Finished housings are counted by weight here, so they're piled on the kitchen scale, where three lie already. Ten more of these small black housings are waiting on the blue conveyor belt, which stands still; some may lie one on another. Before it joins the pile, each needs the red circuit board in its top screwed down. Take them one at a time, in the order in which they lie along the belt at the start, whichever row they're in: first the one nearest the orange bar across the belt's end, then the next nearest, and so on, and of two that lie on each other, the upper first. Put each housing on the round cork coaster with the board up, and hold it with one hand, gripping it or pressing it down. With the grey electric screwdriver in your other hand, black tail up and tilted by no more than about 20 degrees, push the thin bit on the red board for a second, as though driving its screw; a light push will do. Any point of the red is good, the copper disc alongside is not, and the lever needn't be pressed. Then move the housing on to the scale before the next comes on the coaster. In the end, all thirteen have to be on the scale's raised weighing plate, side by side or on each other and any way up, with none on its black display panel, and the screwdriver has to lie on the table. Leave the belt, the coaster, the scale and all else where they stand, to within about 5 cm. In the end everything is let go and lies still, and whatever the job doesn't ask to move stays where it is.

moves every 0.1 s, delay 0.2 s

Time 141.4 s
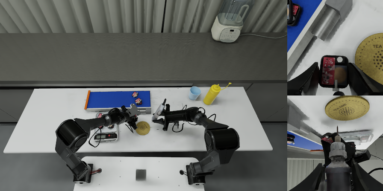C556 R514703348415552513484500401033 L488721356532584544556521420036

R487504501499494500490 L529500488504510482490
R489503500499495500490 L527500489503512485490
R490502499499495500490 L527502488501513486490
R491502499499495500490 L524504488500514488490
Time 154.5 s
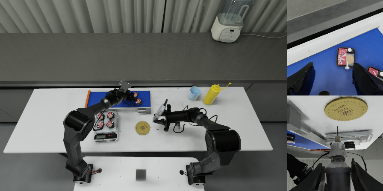C556 R516702347416551515483501402033 L479707398525571566590507458049

L515485510502503498500
L512485506502503499500
L510485504502503499500
L510485504502503499500
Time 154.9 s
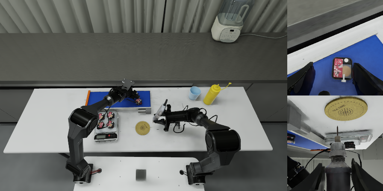C556 R516702347416551515483501402033 L483708403527572564590506456049

L510485504502503498500
L510485504502503498500
L510484504502503498500
L509483504503502499500
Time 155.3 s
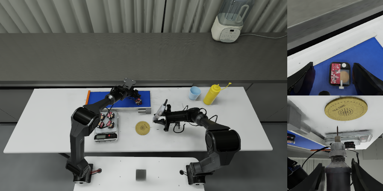C556 R516702347416551515483501402033 L485710404528573563589505455049

L507481502503502499500
L505480500503501499500
L504480499503501498500
L503480498504501498500
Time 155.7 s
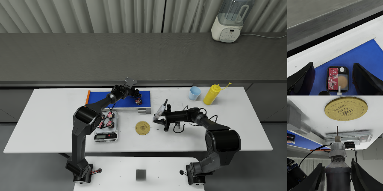C556 R516702347416551515483501402033 L486711406529573562589504454049

L503480498504501499500
L504480498504502499500
L503481499504501498500
L503484499503501499500
L502491499
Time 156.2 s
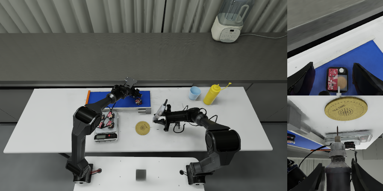C556 R516702347416551515483501402033 L486708406529572563588505453049

L501496499
hold
hold
hold
